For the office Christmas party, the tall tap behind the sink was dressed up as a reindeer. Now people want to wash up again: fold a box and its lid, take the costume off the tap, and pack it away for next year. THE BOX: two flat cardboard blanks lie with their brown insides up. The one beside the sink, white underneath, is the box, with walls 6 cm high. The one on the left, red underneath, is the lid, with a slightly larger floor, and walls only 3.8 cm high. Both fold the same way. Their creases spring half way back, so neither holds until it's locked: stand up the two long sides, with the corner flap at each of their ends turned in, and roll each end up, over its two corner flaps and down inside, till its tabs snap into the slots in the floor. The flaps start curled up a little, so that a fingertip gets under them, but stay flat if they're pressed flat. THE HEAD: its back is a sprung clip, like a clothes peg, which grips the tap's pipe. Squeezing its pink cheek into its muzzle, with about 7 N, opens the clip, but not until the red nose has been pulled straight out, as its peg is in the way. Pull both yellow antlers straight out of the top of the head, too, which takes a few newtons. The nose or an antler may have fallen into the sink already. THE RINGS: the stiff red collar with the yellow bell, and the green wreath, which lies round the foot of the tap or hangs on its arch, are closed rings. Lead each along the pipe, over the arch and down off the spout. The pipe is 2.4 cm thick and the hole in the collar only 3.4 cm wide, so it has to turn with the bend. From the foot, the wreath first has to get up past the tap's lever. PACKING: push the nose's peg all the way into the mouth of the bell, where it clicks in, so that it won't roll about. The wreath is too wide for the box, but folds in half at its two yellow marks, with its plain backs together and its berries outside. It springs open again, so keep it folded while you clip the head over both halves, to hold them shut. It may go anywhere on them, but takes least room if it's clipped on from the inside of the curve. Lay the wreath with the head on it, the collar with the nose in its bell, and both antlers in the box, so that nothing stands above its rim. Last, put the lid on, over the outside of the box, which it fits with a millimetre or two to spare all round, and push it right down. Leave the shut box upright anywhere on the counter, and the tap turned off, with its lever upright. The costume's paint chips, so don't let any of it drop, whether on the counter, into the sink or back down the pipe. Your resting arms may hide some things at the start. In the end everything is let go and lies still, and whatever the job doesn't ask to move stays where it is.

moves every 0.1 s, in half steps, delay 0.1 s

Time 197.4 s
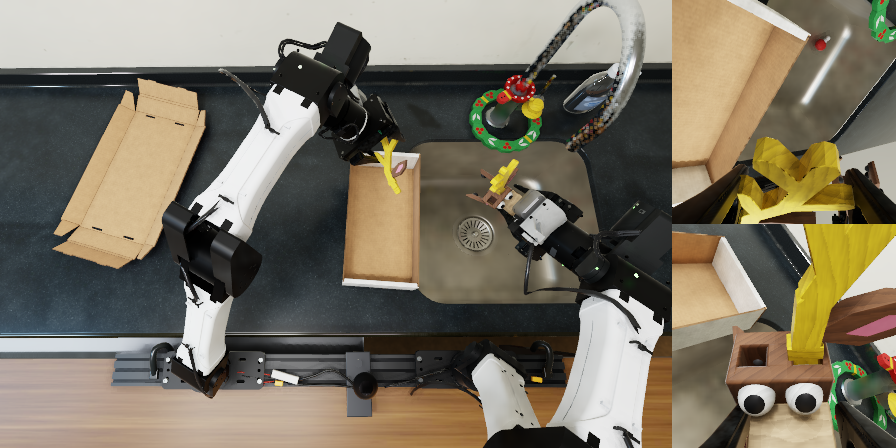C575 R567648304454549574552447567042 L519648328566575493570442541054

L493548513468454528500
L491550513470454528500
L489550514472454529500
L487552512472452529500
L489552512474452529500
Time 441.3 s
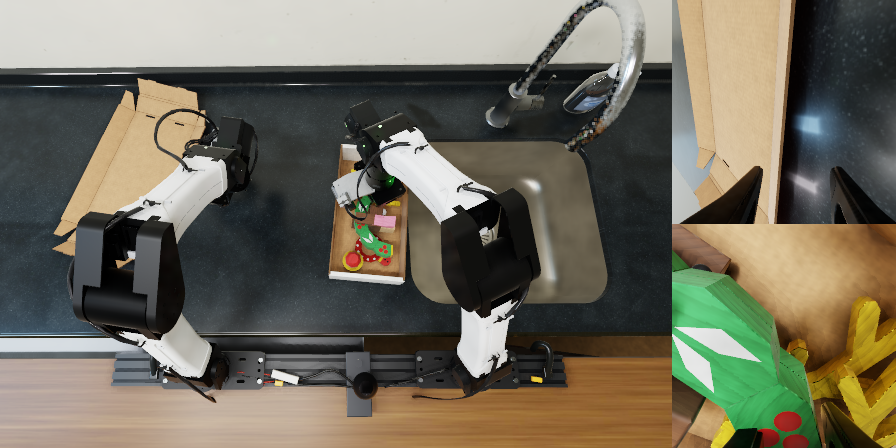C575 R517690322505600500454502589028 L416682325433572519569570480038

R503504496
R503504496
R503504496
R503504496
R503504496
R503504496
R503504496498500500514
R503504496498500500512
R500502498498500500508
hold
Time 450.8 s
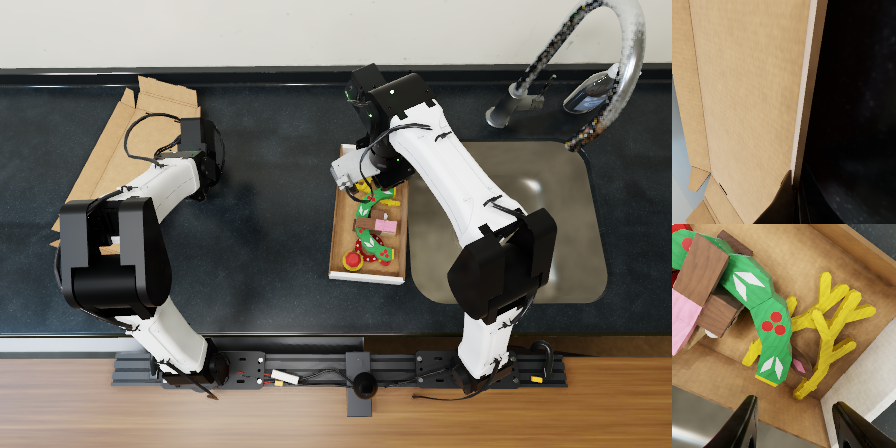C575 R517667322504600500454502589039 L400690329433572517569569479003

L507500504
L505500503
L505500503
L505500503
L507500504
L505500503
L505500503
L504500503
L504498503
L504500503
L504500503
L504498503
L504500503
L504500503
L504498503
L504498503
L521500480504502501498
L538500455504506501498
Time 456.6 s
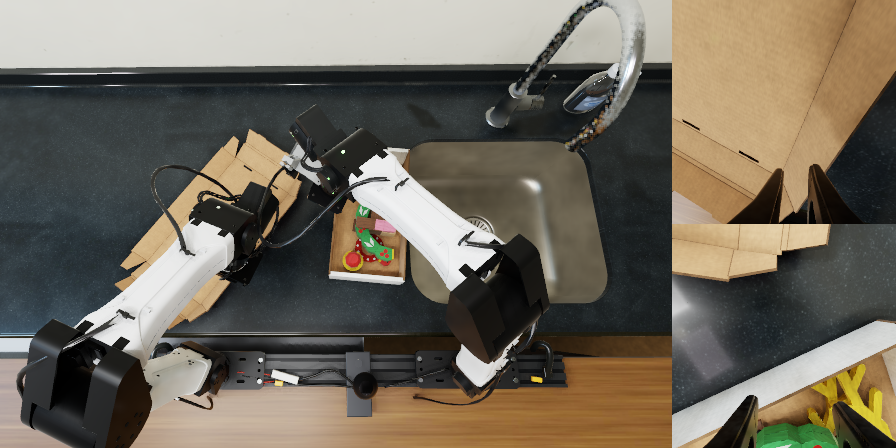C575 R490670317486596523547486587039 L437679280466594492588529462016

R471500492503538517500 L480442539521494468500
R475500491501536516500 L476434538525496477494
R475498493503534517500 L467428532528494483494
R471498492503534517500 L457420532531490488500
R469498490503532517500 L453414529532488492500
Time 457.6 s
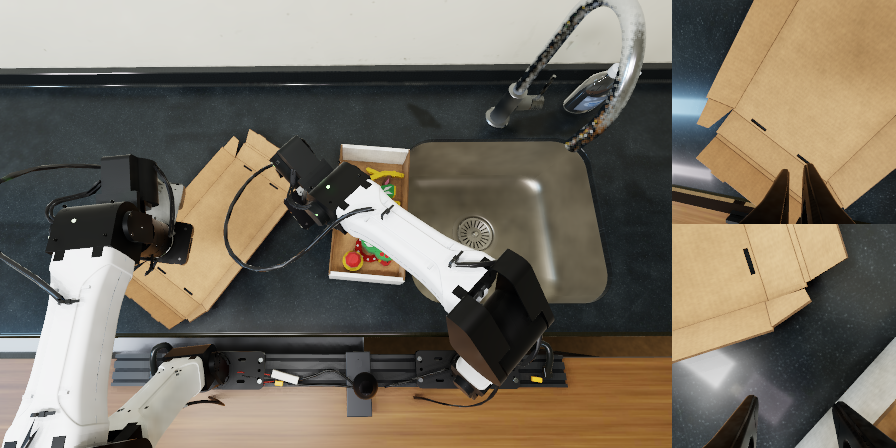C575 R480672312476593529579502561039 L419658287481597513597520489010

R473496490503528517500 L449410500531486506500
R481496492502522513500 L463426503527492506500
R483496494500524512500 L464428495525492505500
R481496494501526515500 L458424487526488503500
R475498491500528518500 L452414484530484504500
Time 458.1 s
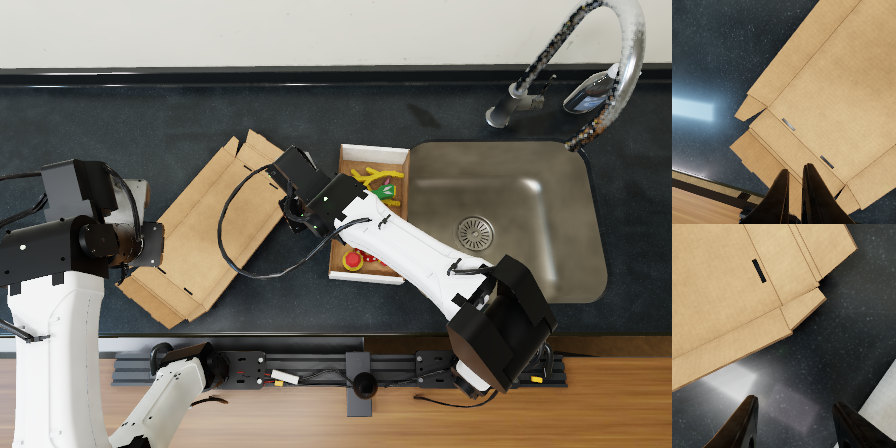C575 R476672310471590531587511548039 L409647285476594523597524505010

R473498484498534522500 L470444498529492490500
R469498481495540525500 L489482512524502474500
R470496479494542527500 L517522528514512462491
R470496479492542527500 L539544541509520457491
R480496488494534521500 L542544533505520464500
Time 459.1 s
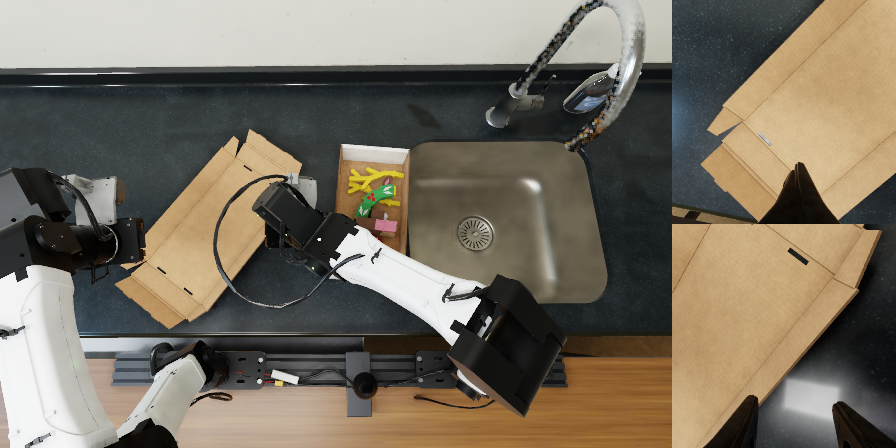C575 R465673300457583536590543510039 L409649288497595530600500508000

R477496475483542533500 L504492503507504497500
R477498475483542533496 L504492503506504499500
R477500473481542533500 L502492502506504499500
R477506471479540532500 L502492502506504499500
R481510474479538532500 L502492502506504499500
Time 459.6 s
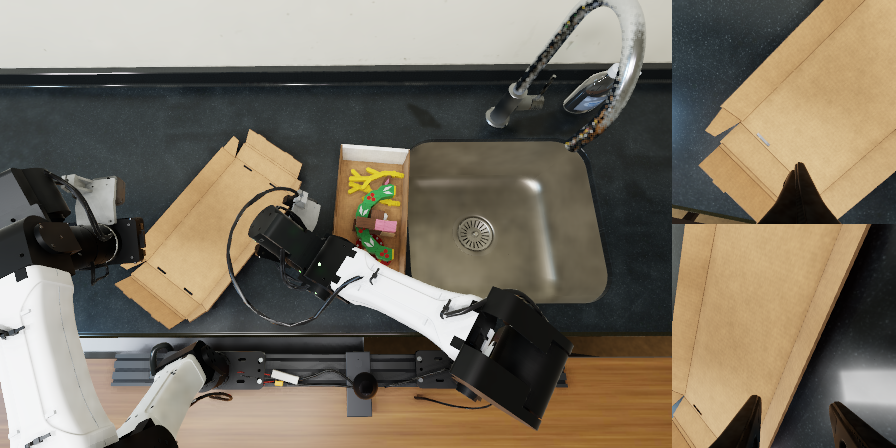C575 R460673294448577537578561484036 L409649289498595531600500508000

R487508483485530521500 L502492502506504499500
R494514489489524514500 L502492502506504499500
R493514496494518511500 L502492502506504499500
R495518497496514509500 L502492502
R496522497499512506500 L502494502
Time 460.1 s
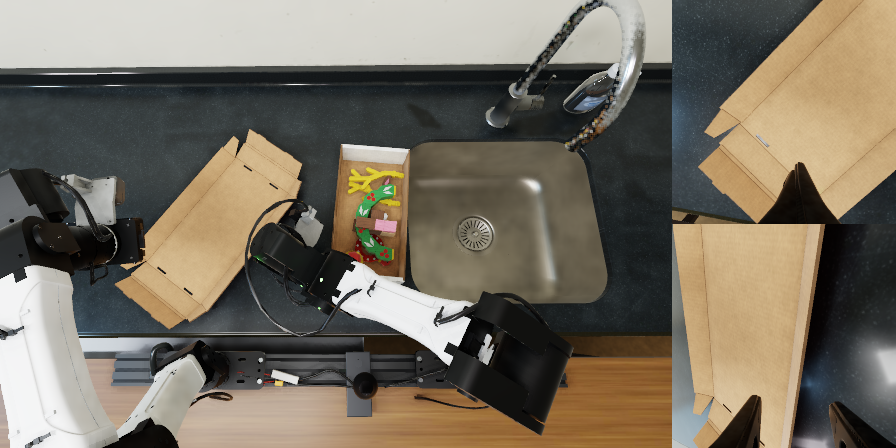C575 R457676290442573538564569466036 L409649289499595531600499507000

R497524495497510504500 L502494502
R496526497497510504500 L502494500
R495528497497510504500 L502494500
R496530497498508502500 L502494500
R498530498498506498500 L502494500
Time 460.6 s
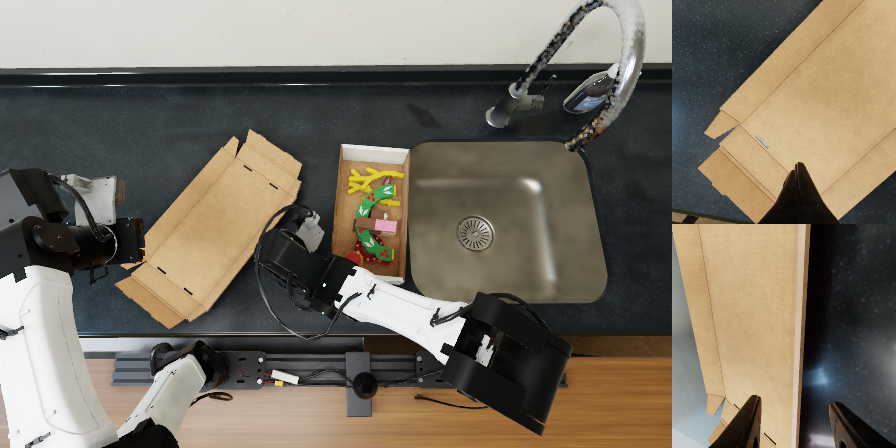C575 R457677289440570538558571461036 L409649289499595531600499507000

R498528500501504494500 L502494500
R498526500501504494500 L502494500
R498526502503502495500 L502492500
R499526504503504495500 L502494500
R500528502504502493500 L500494500
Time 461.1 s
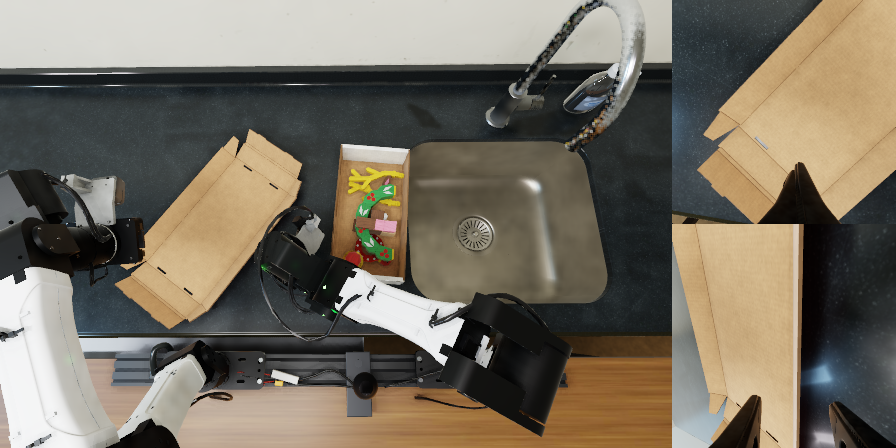C575 R456677288439570538557572460036 L409649289499595532600499506000

R502528502502502492500
R499526504502502492500
R499526504504502493500
R500526502504502493500
R500526502502502492500
R499526504502502492500
R499526504504502493500
R499526504504502493500
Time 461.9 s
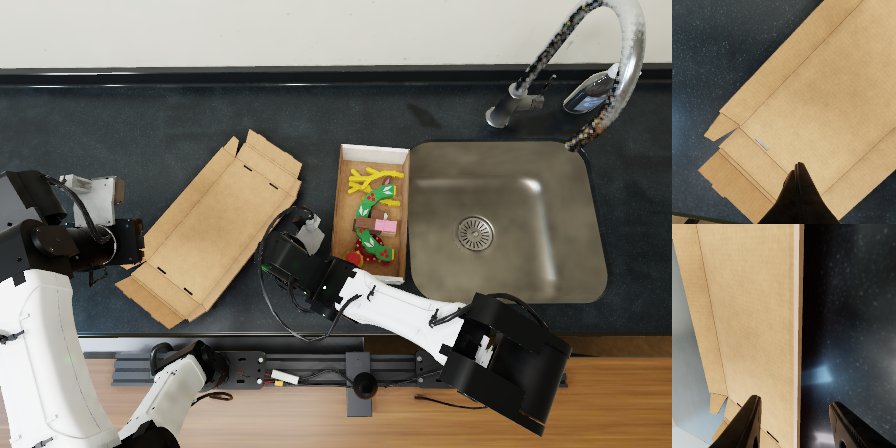C575 R456677288439570538557572460036 L409649289499594533600499506000

R500526502502502492500
R500526502502502492500
R500526502504502493500
R499526504504502493500
R499526504502502492500
R500526502502502492500
R500526502504502493500
R499526504504502493500
R500526502502502492500
R502528502502502492500
R499526504504502493500
R499526504502502492500
R500526502502502492500
R499526504504502493500
R499526504504502493500
R500526502504502493500
R500526502502502492500
R501526504502502492500
R495534505502504492492
R488538508502504492492
R486542507502504490488
R482534510504504493492
R475522513505504497500
R472516517504506499500
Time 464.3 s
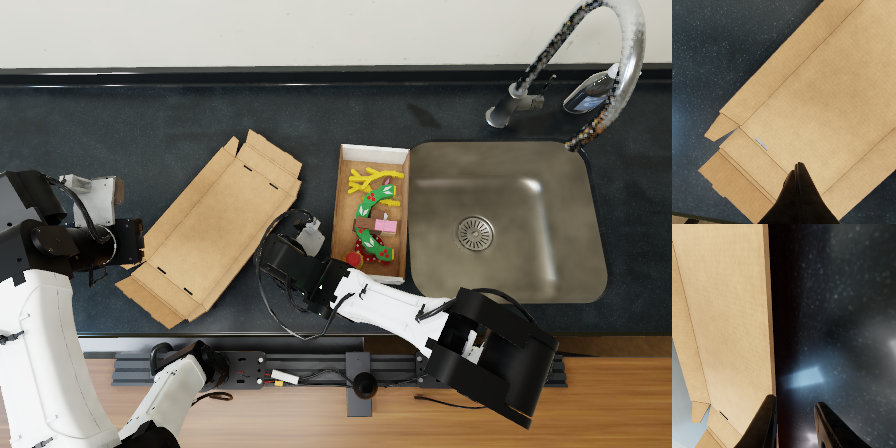C575 R457683287442573537560568458021 L409649289499594533600499506000

R468512518506506499500
R472508517506504499500
R476506516506504499500
R481502514506504499500
R481502514506504499500
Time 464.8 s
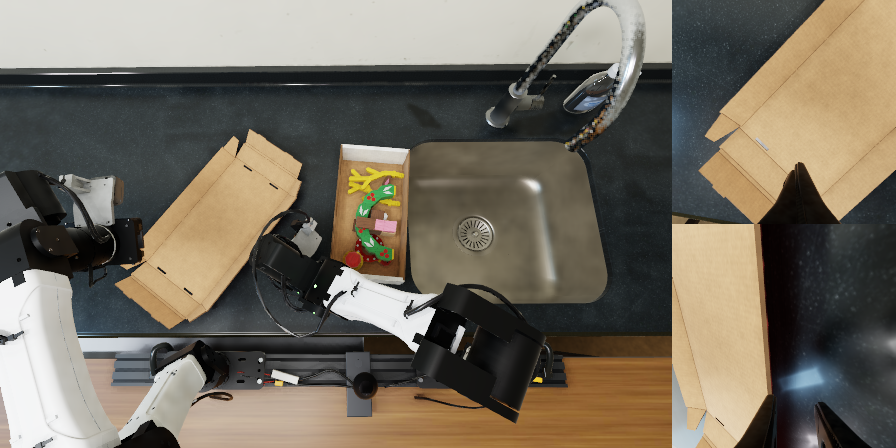C575 R455684288443573537559568457021 L409648289499594533600499506000

R481504514506502499500
R481504514506502499500
R481504512506502499500
R481504512506502499500
R481504512506502499500
R481504512506502499500
R481504512506502499500
R488504510506502499500
R493500507
R497500505
R497500505
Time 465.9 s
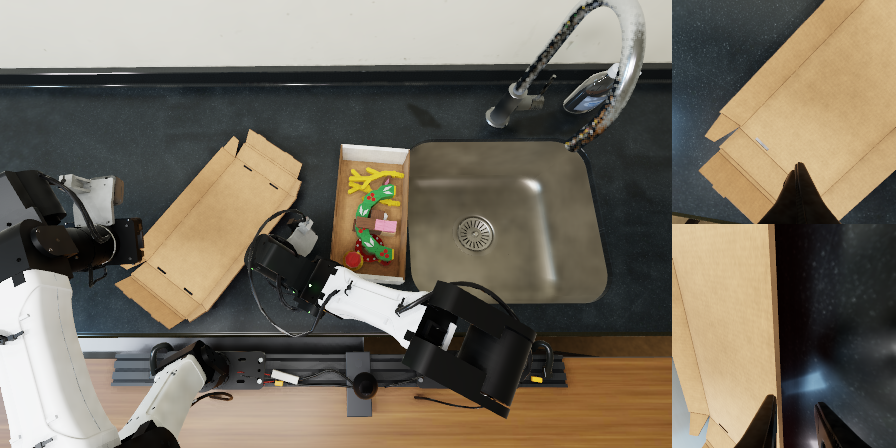C575 R453685289444573539559569458021 L409648289499594533600499506000

R497500504
R497500504
R495500503
R497500504
R495500503
R497500504
R498500502
R498500502
R497500504
R490508508
R483516513
R481522514
R483522513
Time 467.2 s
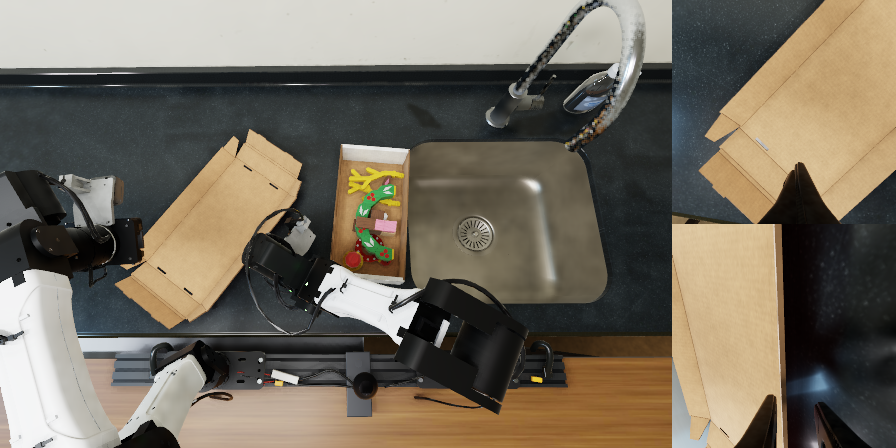C575 R452686290443572540559569458021 L409648289499594533600499506000

R487516514
R492508511
R492508511
R489510512
R489514514
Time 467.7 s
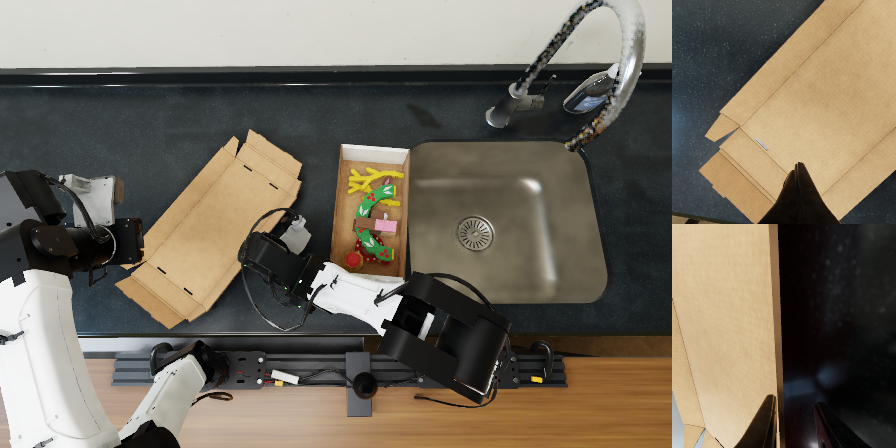C575 R449689292443572540559569458021 L409648289499594533600499506000

R491514514
R494510511
R498504510
R500502508
R500502508
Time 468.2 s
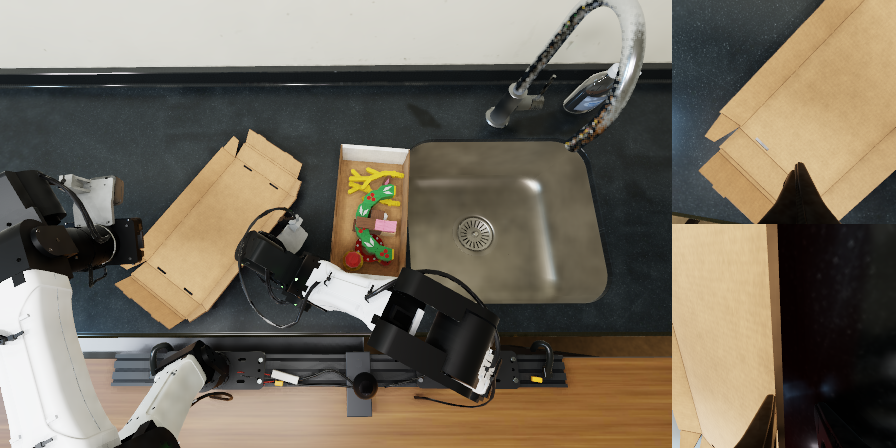C575 R448691292444572540559569458021 L409648289499594533600499506000

R500502508
R500502508
R500502508
R500502508
R501502506
R501502504
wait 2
R500500502500500498489
R500500502500500500489
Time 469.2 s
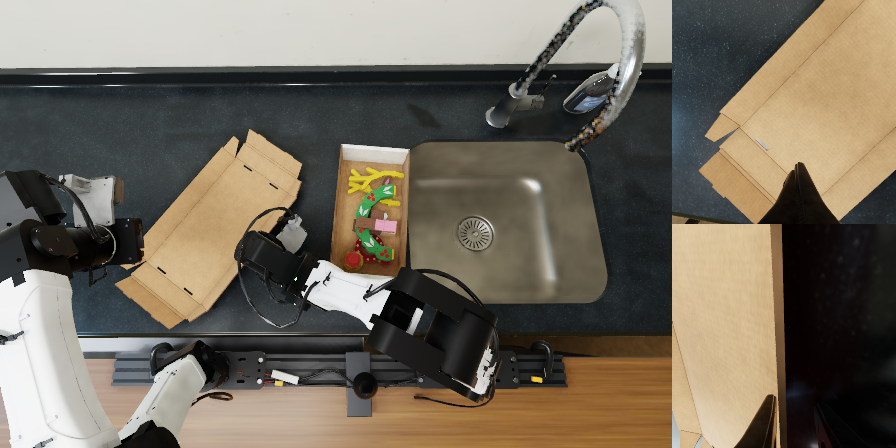C575 R447691292443572540559569458018 L409648289499594533600499506000

R502500502500500500495
R504502501
R504502501
R504502501
R504502501500500498490
R504502501500500498490
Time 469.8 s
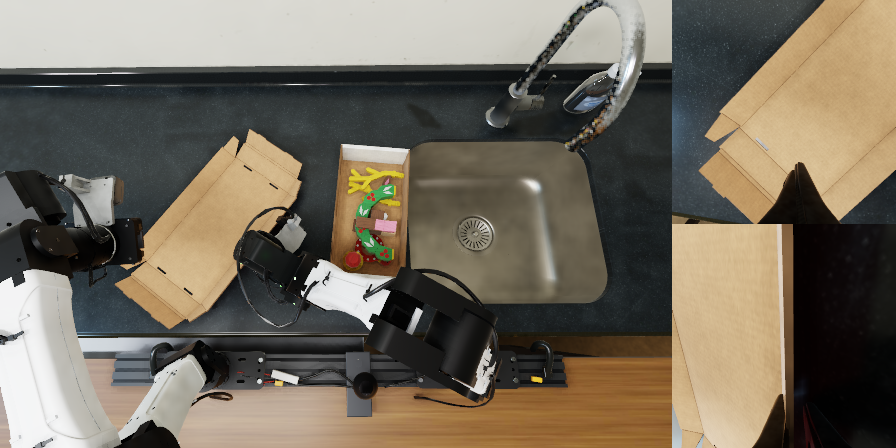C575 R447691293443572540559570459002 L409648289499594533600499506000

R504502499
R504502499
R504502501
R504502499
R504502499
R504502501
R504502499
R504502499
R504502499
R504502499
R504502501
R504502501
R504502501
R504502499
R504502499
R504502501
R514502509492498488499
R525500519486496479499
R533498529483492474499
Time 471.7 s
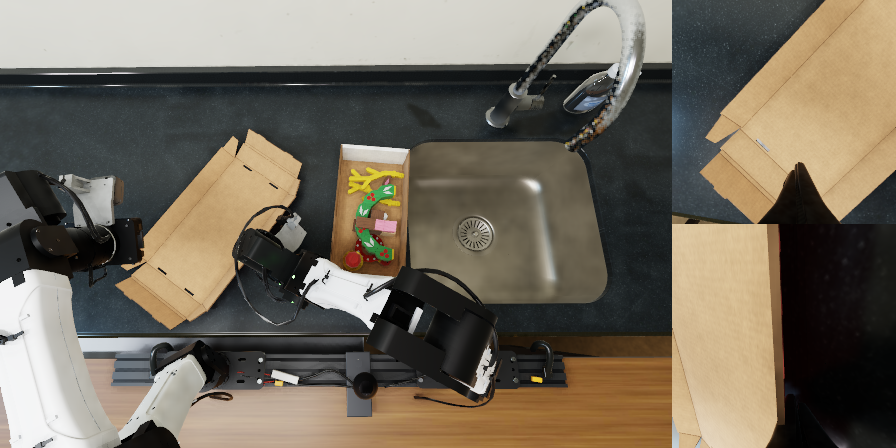C575 R448691293446575538562566457002 L409648289499594533600499506000

R536498534483492474499
R534498535483490474499
R530500535483488474499
R529500537483486474499
R533502537483486474499
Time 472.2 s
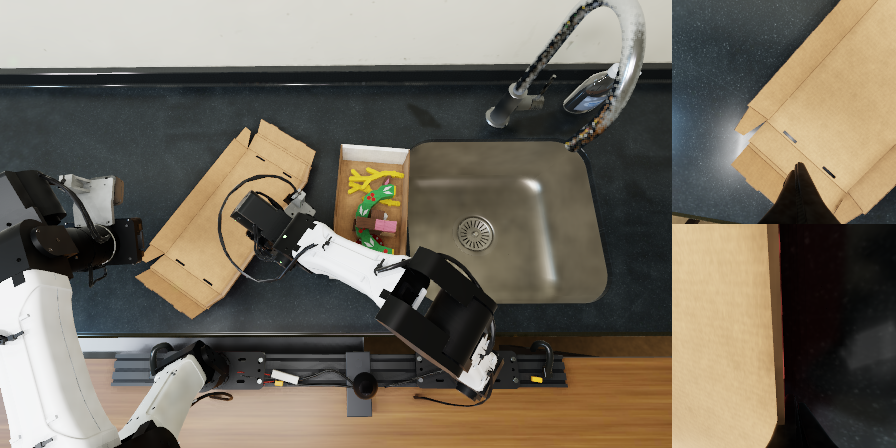C575 R456690300463590524575544451002 L409648289499594533600499506000

R529502537486486477499 L529510508498504500500
R528504534488486479499 L556518514496510499500
R523504527490488482499 L568524516496512499500
R525506528490490482499 L572534509494510501500
R527506528490490480499 L575540501492508500500
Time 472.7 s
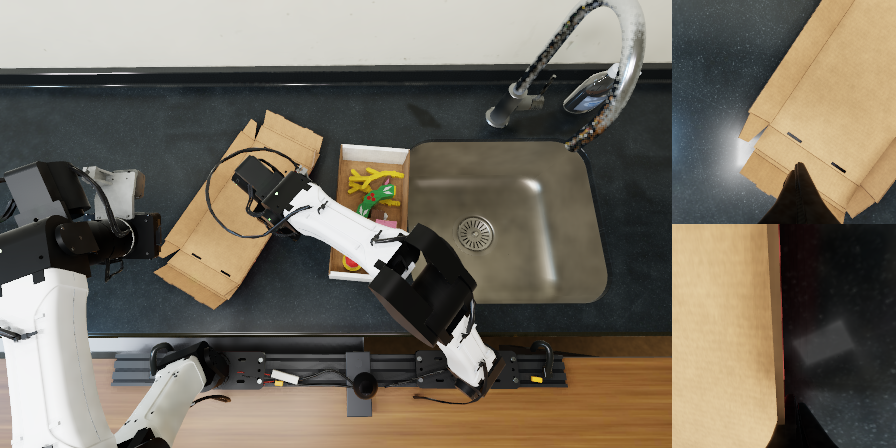C575 R463689307478597512585525453002 L418649292503594534600498497000

R525506528491492482499 L568540498491506502500
R527506530491494482499 L569538492493506503500
R530506531490494478499 L570540488493506503500
R528508530492494480499 L564538487493506503500
R532510535495494483499 L563538482495506503500
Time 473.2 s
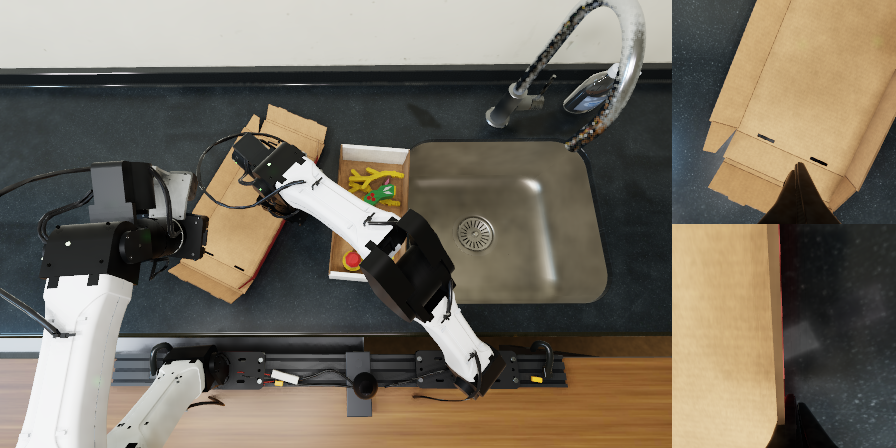C575 R468689312491600503590509458002 L434653293507594532599498485000

R536510534495494485499 L566540477495508505500
R536508532497494487499 L560538476495506505500
R540510535498494491499 L559538471497506505500
R546510536499492494499 L560540467497506505500
R543508531499494496499 L552538466497504504500
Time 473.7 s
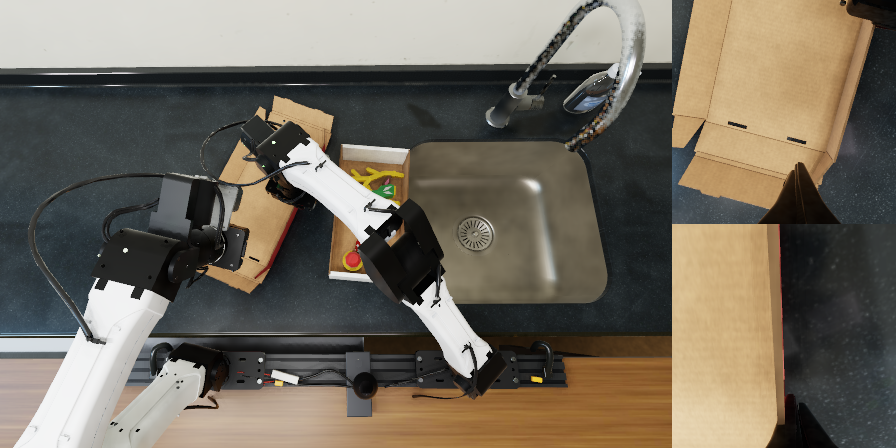C575 R474689318498600500592502462002 L450658289511595531597498474000

R530510521 L550540465499504504500
R517510508 L551542459499506504500
R508510500 L545540460499506506500
R507510497 L529550467499502506500
R507512497 L517556475
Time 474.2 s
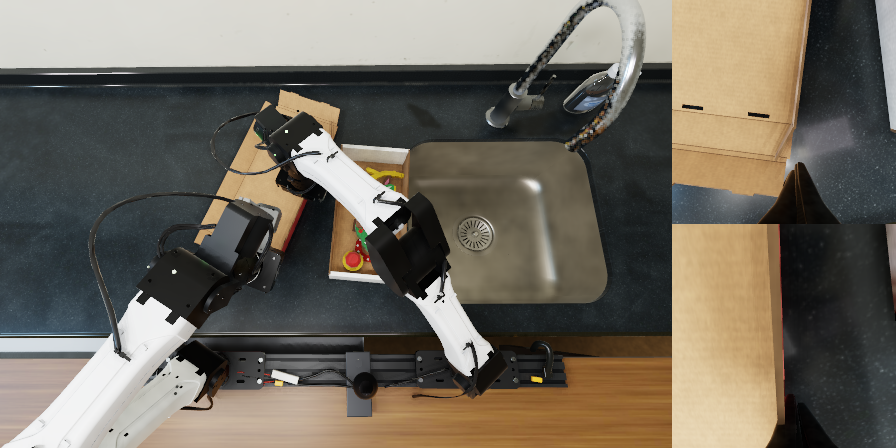C575 R478689322498600500593502463002 L464663282515594530593497464000

R507510497 L507558475499498506500
R507510495 L504552478499498506500
R507512497 L502544482501500506500
R507510497 L499538484501500506500
R507510495 L497534487498498508500
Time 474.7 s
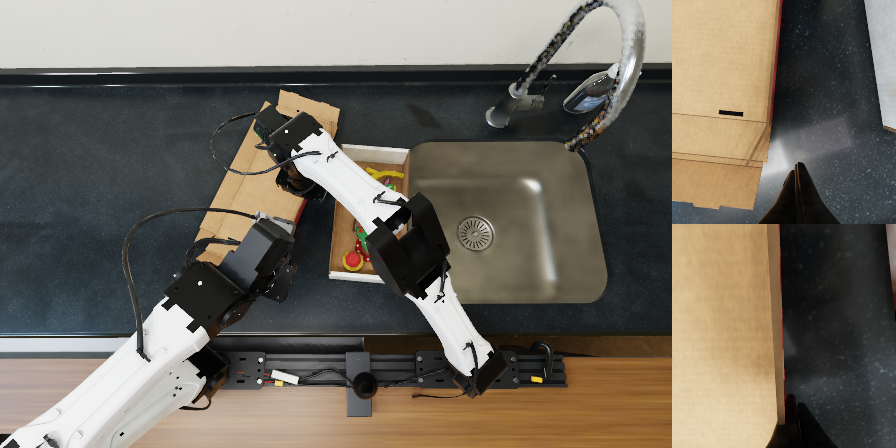C575 R478689322498600500593502464002 L467670279516594530593496462000

R507510497 L494520491501498504500
R507510497 L493510494504498503500
R507510497 L491512494
R507510497 L491520492501498506500
R507510497 L489530492496498511500
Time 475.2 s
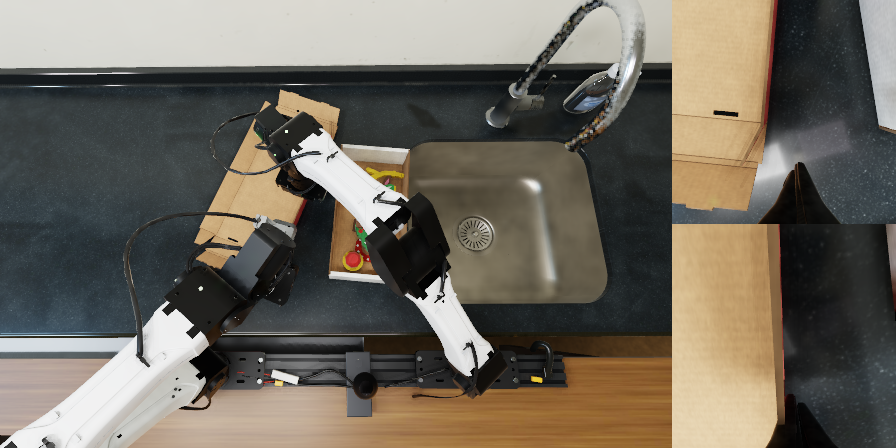C575 R478689322498600500593502464002 L468670279517593532593496463000

R507510497 L489530492496498511500
R507510497 L489528492496500509500
R507510497 L489524492496500509500
R507510497 L489524492496500507500
R506510499 L489524492498500508500
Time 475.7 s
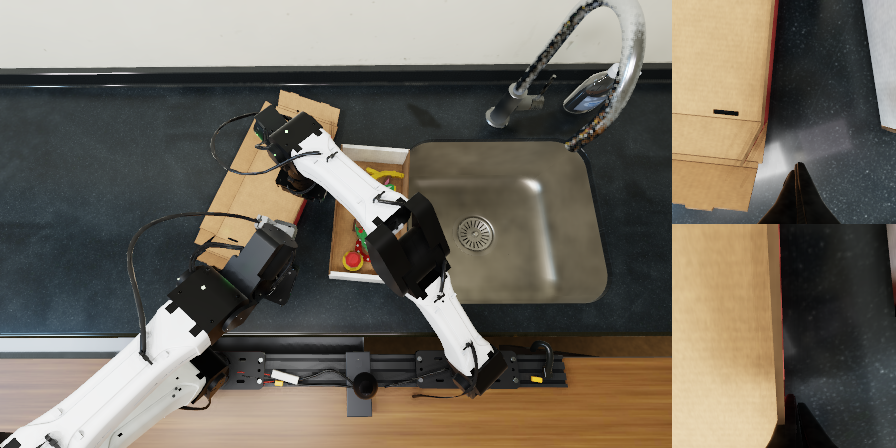C575 R478690322499600500593501464002 L468671279516594531593496463000

R504506499 L489524492496500507500
R505506497 L489524492496500507500
R504506499 L491522492498500508500
R504504499 L491522492498500508500
R504504499 L489522494498500508500
R504504499 L489522494498500508500
R504504499 L491522494498500508500
R504504499 L489522492498500508500
R504504499 L489522492498500508500
R504504499 L489522492496500507500
R504504499 L489522494498500508500
R504504499 L491522494498500508500
R504504499 L491522494496500507500
R504504499 L491522494496498507500
R504504499 L491522494496498507500
R504504499 L491522494496500507500
R504504499 L491522494498500508500
R504504499 L491522494498500508500
R504504499 L491522494498500508500
R504504499 L491522494496500507500
R504504499 L491522494496500507500
R504504499 L491522494496500507500
R504504499 L491522492498500508500
R504504499 L491522492498500508500
R504504499 L491518494498498508500
R504504499 L493516496499500506500
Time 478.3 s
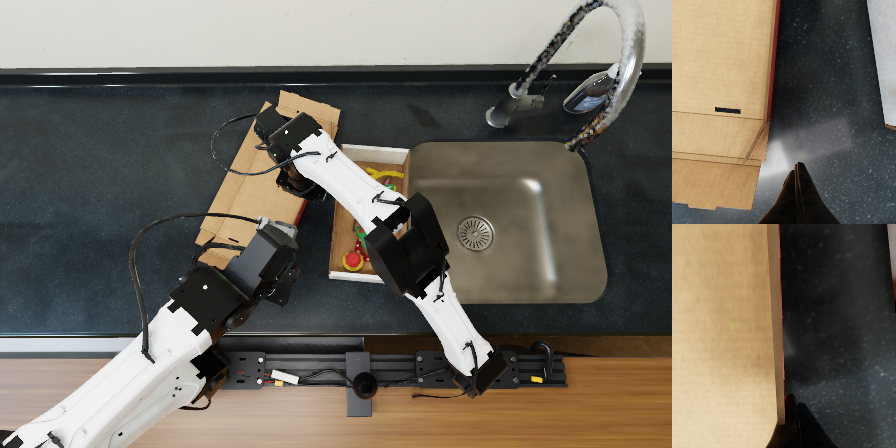C575 R478690322499600500593501464002 L468672278515594531593497463000

R504504499 L493516494499500506500
R504504499 L493516494499500506500
R504504499 L493516494499500506500
R502504498 L493516494499500506500
R502504498 L493516494499500506500
R502504498 L493516494499500506500
R504504499 L493516494499500506500
R502504498 L495512497
R502504498 L496506499
R502504498
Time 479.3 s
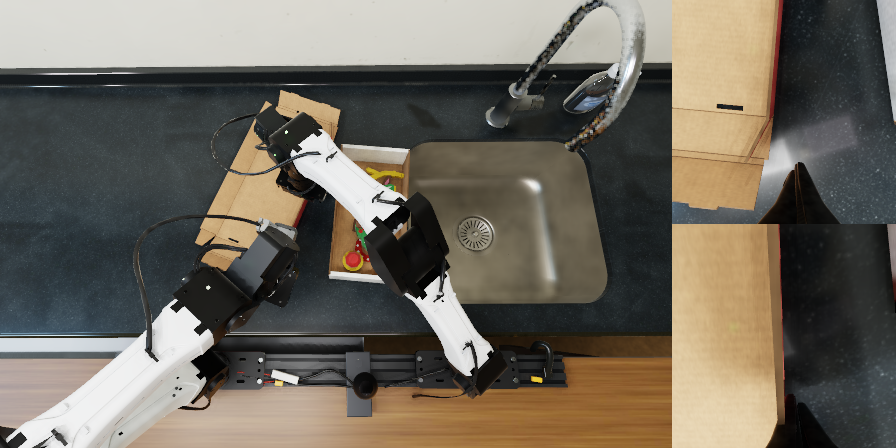C575 R478690322499600500593501464002 L467673278513594530593499463000

R502504498
R502504498
R502504498 L499522504
R502504498 L498544510
R502504498 L493556505
R502504498 L490554500
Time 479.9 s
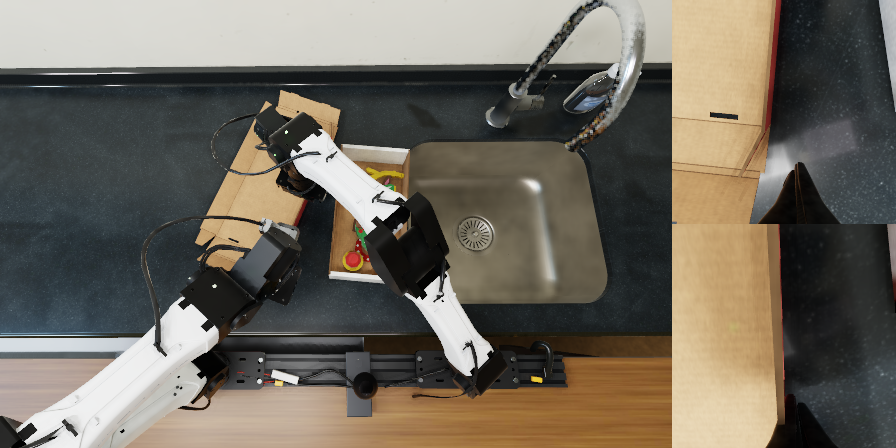C575 R478690322499600500593501464002 L468679279514594531593499463000

R502504498 L492550500
R502504498 L492548500
R502504498 L486530499
R504504499 L481512502
R502504498 L478500510
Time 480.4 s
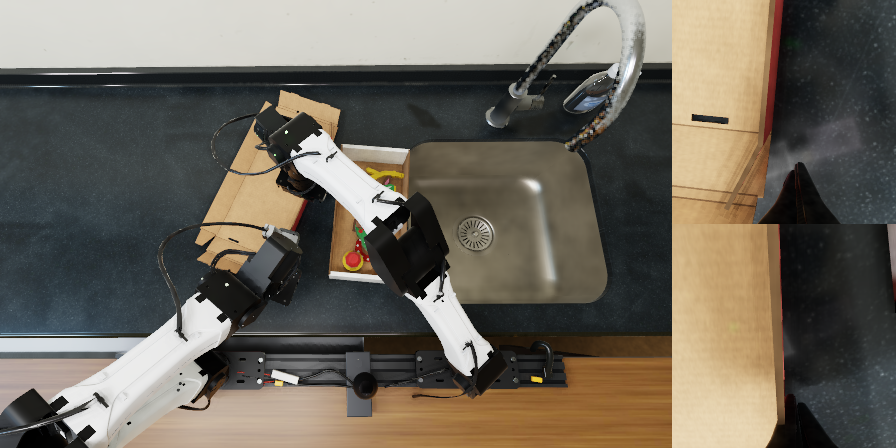C575 R478690322499600500593501464002 L466687279512594531593500464000

R502504498 L473498513
R502502498 L469498514
R502502498 L471496514499504496500
R502502498 L481494521501506496500
R502502498 L492494527501506496500
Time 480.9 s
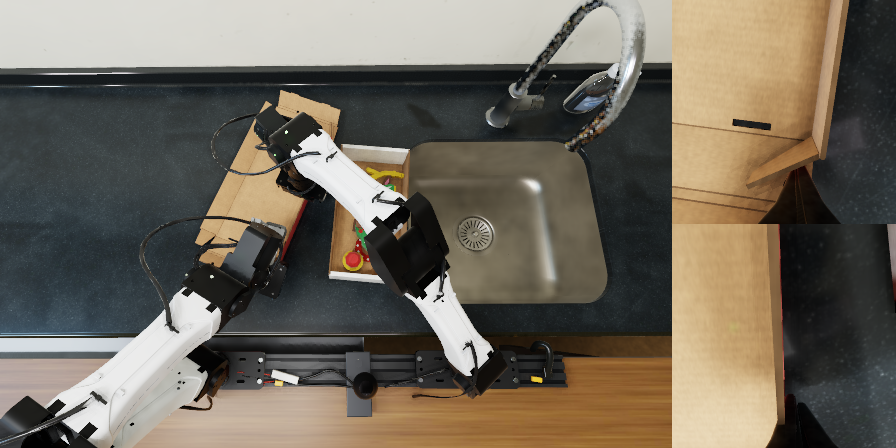C575 R478690322499600500593501464002 L460687282511595530594500466000

R502504498 L501494533501506496500
R502504498 L505492538501506496500
R502502498 L509484535503504495500
R502504498 L512478529505504495500
R502504498 L508460520505504495500
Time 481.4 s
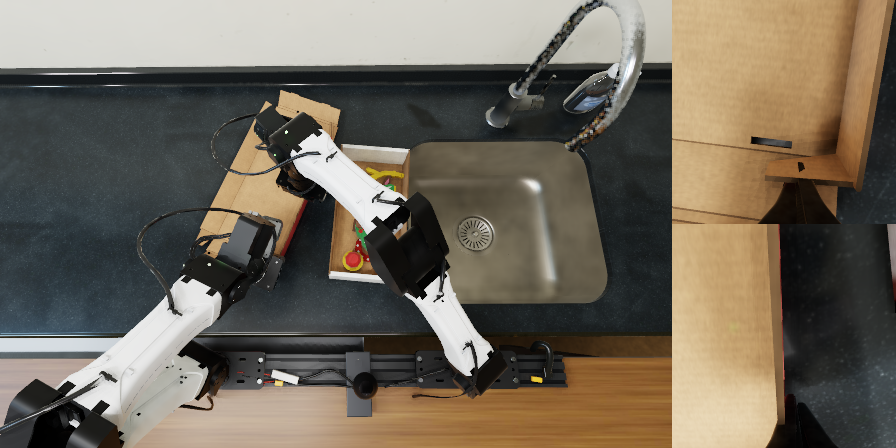C575 R478690322499600500593501464002 L457689285510596528593501465000

R502504498 L507442518506502493500
R502504498 L505428515507502493500
R502502498 L505420517510502492500
R502504498 L503426517510504490500
R502504498 L501434516508504489500
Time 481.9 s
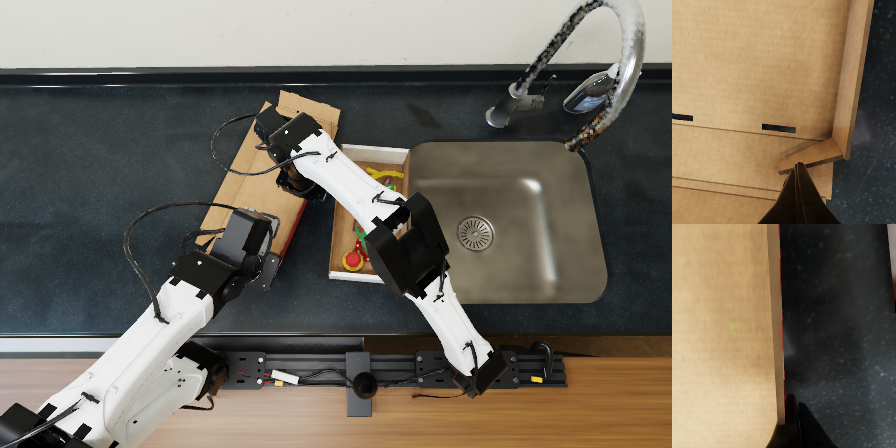C575 R478690322499600500593501464002 L457681285509596527593501464000

R502504498 L480452510510514482514
R502502498 L460466506511522476512
R502502498 L444482495512532470520
R502504498 L441500478508544469511
R502504498 L446506473509552467518
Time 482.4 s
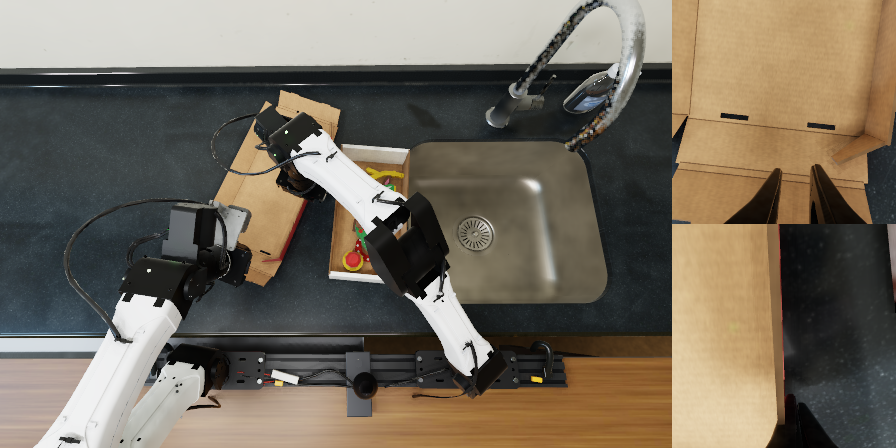C575 R478690322499600500593501464002 L443676286520593531593492463023

R502504498 L453500480515558464512
R502502498 L454500484520562463518
R502502498 L453494492526562462513
R502504498 L447480510537558467518
R502504498 L447478520544552474512
